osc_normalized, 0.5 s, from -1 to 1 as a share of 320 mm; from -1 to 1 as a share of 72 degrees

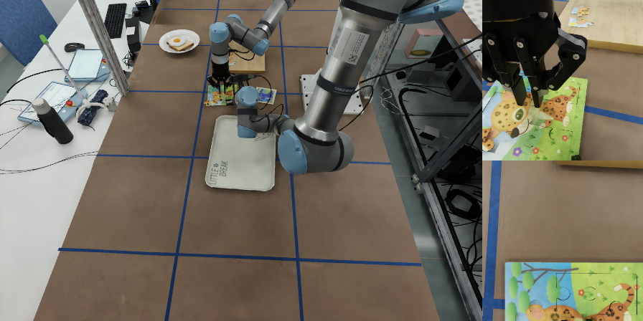R 508 5 24, 0 0 -100, -100 -7 0, 20. L 432 76 19, 18 -67 -72, -97 -25 -1, 0. Camera 375 1115 984, 3 -59 -81, -100 -3 -1

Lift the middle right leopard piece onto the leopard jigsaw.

[0.000, 0.001, -0.008, 0.000, 0.000, 0.000, 0.53, 0.000, 0.000, 0.000, 0.000, 0.000, 0.000, 1.00]
